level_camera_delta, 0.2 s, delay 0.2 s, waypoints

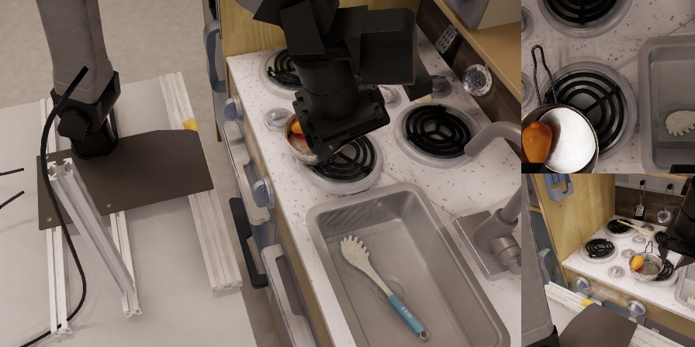R 77 514 419, 32 93 19, 25 11 -96, 27. Camera 675, 0 81 59, 100 0 0

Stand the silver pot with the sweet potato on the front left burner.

R493495507499497499501
